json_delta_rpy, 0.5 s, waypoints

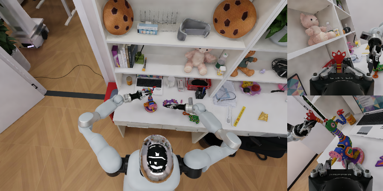R 533 -146 170, 29 88 -38, 58 -47 -66, 35. L 615 -5 271, 31 -95 -3, -90 -28 -32, 13. Camera -86 42 1442, 49 1 -87, 0 -100 -1

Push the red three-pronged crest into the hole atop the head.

{"right": {"position": {"x": -0.3, "y": 0.2, "z": -0.2}, "rotation": {"roll": 0.1, "pitch": 0.0, "yaw": 0.0}}, "left": {"position": {"x": 8.0, "y": -2.0, "z": -10.0}, "rotation": {"roll": -1.6, "pitch": 0.1, "yaw": 0.6}, "grip": 0.00}}
